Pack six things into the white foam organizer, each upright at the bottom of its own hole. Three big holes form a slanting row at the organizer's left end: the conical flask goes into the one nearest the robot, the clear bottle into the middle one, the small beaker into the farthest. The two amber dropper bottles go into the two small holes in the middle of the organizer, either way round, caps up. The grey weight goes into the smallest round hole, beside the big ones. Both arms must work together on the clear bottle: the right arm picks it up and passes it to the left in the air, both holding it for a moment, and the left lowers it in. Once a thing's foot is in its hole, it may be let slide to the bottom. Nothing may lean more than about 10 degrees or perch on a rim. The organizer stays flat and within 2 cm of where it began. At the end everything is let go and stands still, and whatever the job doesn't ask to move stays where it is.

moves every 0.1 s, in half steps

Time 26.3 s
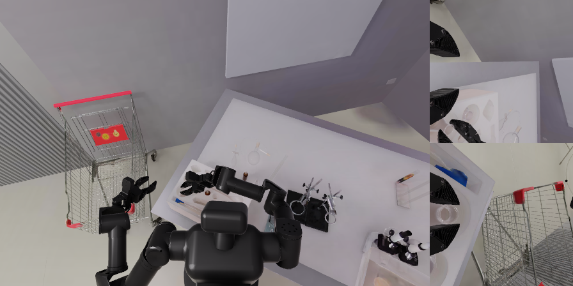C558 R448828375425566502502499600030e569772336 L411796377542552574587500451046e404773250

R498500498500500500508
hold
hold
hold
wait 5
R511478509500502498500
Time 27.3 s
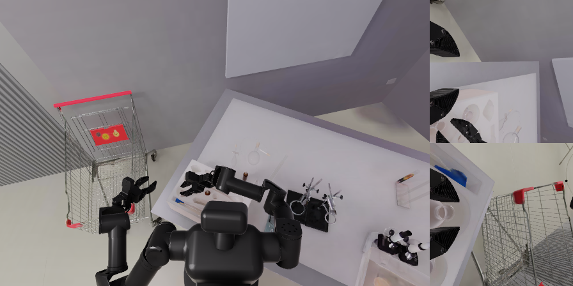C558 R448827374426567502502500600035e570771337 L411796377542552574587500451046e404773250

R522458518500506496500
R550444551502508496525
R574446572502508496525
R595462592501510494518
R599474592501508494507
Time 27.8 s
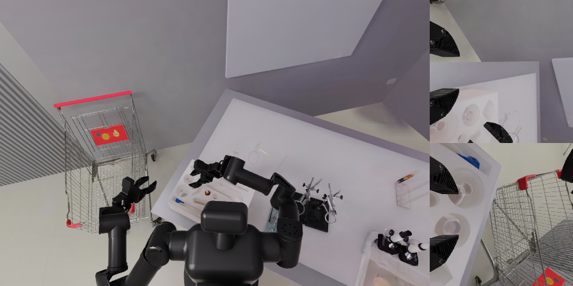C558 R464817388429570505508500600058e578764341 L411796377542552574587500451046e404773250

R601488594501508494500
R603496595501510494500
R603504593499510494500
R603510593499510494500
R602528589501512494500
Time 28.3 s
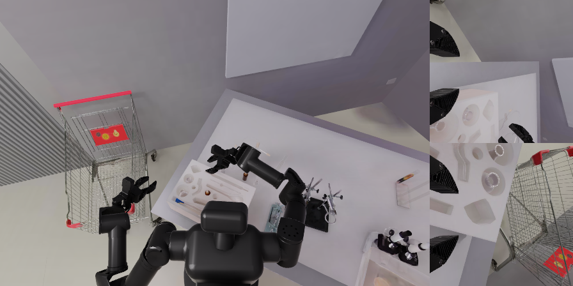C558 R489818411433573510515500599059e586758342 L411796377542552574587500451046e404773250

R602542583499514494500
R594570568497516494500
R585588559499520494500
R559608528498520496500
R537616508498520496500
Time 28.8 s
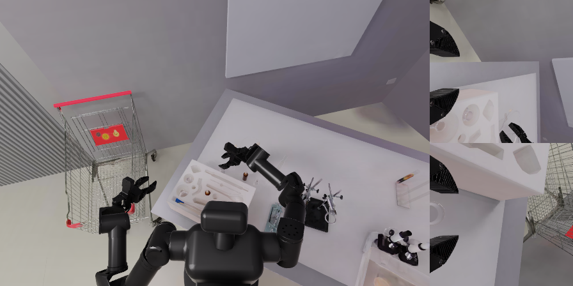C558 R508838425438576521531499595059e586761341 L411796377542552574587500451046e404773250

R517592494496514498500
R509564491498510500500e480534482
R504530498e491522487
R500510496
hold
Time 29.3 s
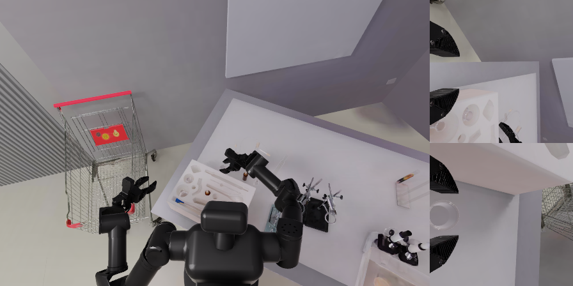C558 R510849424440577523536500593059e582767338 L411796377542552574587500451046e404773250

hold
hold
R502520502
R500540504
R502550498
R502546496
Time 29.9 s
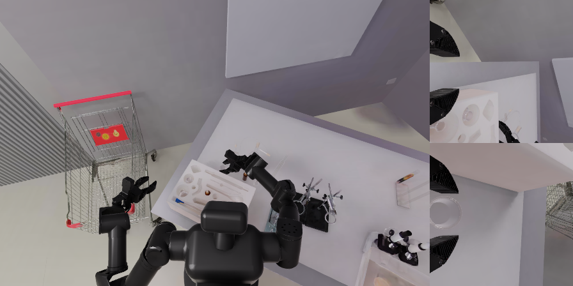C558 R510854425440576524536499593059e578768338 L411796377542552574587500451046e404773250

R504528496498500498478
R502512496498500498478
R500502498500500500483
R500500500500500500493
R500500498500500500493
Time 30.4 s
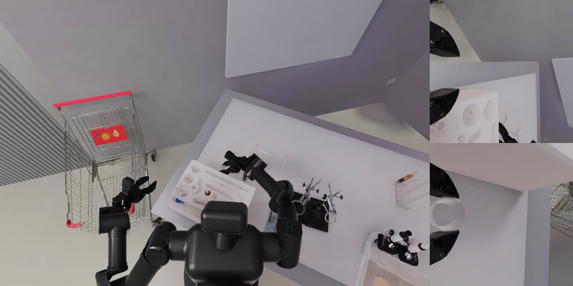C558 R510858425440577524536500593045e576768338 L411796377542552574587500451046e404773250

R500502498500500500493
R498474500
R494448503
R483404508
R473376509
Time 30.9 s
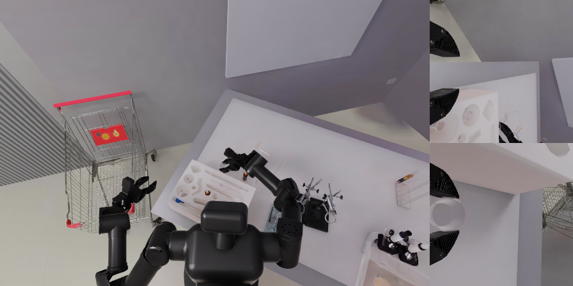C558 R509846424441577523537501593045e582766339 L411796377542552574587500451046e404773250

R460362506
R454362503
R437374491
R424382486
R398412467
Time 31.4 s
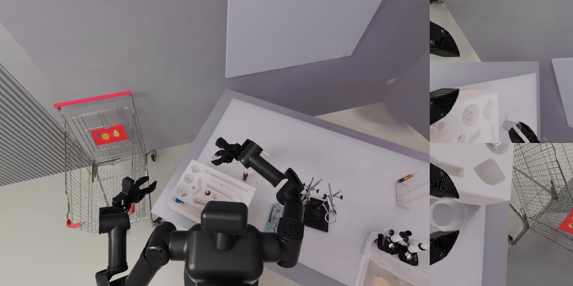C558 R497819422441577523537501593045e584758343 L411796377542552574587500451046e404773250

R383438458
R380476449
R386498450
R419520459
R446526470
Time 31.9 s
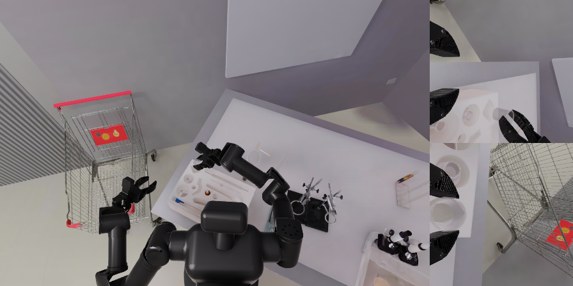C558 R469813411440576524536499593045e568760345 L411796377542552574587500451046e404773250

R481520488
R491508493
hold
hold
R498506500
R498510500
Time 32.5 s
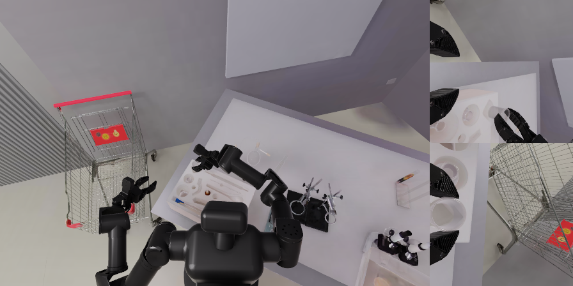C558 R467815410440576524537500593045e566762344 L411796377542552574587500451046e404773250

R498510498
R498508500
R498510500e503490506
R500512498e505488508
R506510503
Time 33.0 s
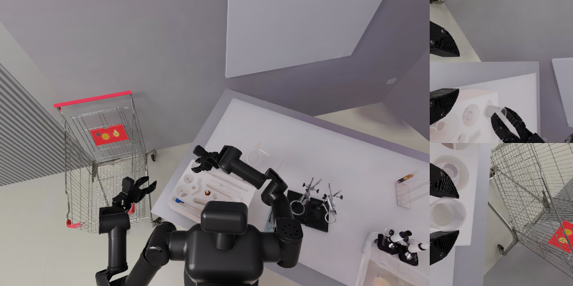C558 R466818410440576523536500593045e566761344 L411796377542552574587500451046e404773250

R502510504
R500514502
R500516500
R500516496
R500512496
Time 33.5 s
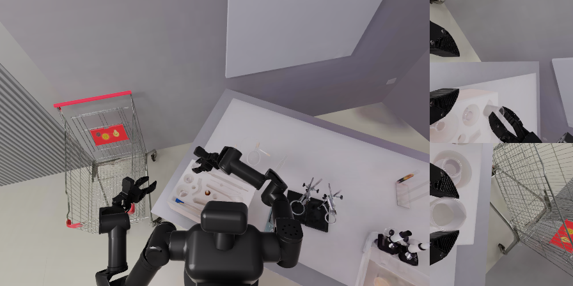C558 R467821411440576524537500593045e566762344 L411796377542552574587500451046e404773250

R500514498e503492506
R500516500e503490506
R506512503
R502512502
R500514502
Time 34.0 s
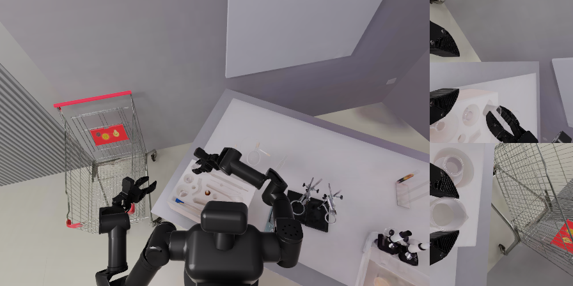C558 R467824411440576524537500593045e567761345 L411796377542552574587500451046e404773250

R502514500
R500506496498500500514
R498502498498500500512
R498500498500500500509
hold
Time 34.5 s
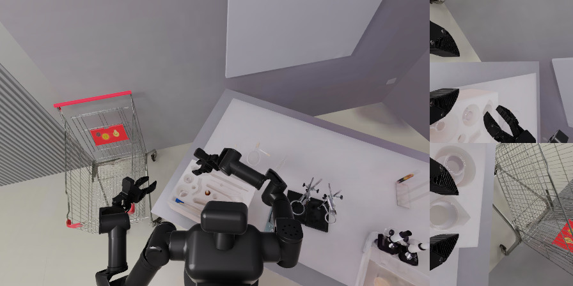C558 R467825410440577524537500593055e567761344 L411796377542552574587500451046e404773250

hold
hold
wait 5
R518482500500496502500
R534464500500494502500
R575462506502494504489
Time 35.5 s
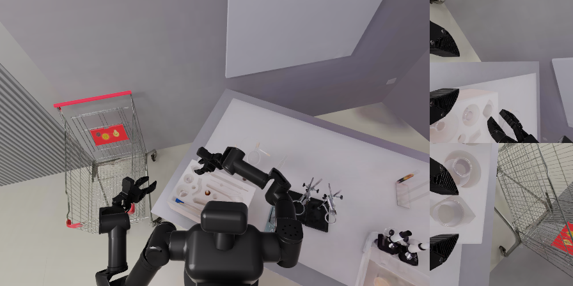C558 R472821410438576521534501594054e573760344 L411796377542552574587500451046e404773250

R601466503503492506489
R627488506502492504491
R625496502503492506500
R629508502502494504500
R629516498502494504500
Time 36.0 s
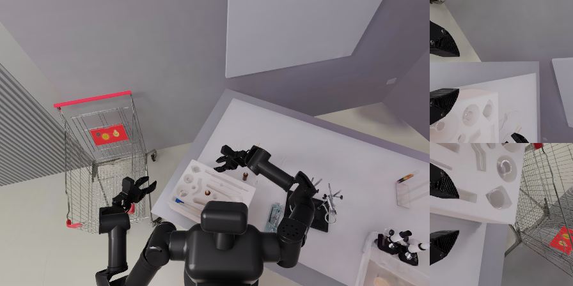C558 R503819411433572518527500596045e598757336 L411796377542552574587500451046e404773250

R627522498502494504500
R629528498500494504500
R629536500500496502500e547506453
R629542500500496502500e535512456
R612552498
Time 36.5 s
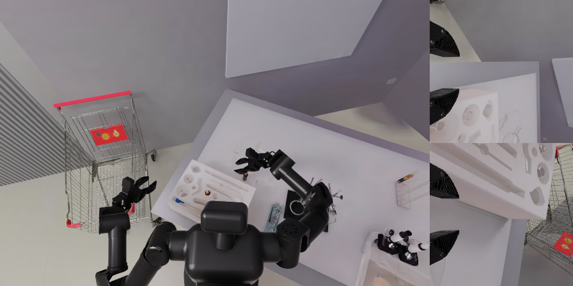C558 R534826410429569515520499598044e612757326 L411796377542552574587500451046e404773250

R607562502498500502500
R570556500
R544548501
R512524499
R506512497
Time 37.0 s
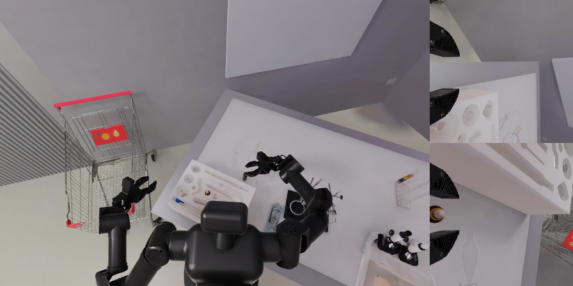C558 R547836410429568515521500598044e612759323 L411796377542552574587500451046e404773250

hold
hold
R500526498500498500500
R500552496
R501574492
